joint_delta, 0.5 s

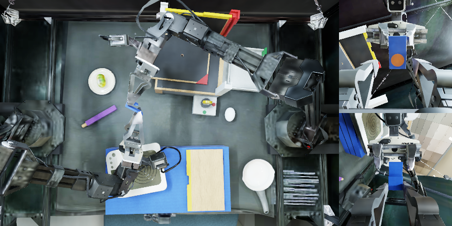R joints -31 37 -30 80 88 -24, 71 93 274, -85 49 -20, -31 -15 94, 26. L joints -26 22 24 94 104 -30, 41 72 258, 92 -31 24, -30 -15 94, 52. Camera -4 5 848, 8 -2 -100, 0 -100 2

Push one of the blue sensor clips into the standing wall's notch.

R500500500500500500474 L504501497501497507460
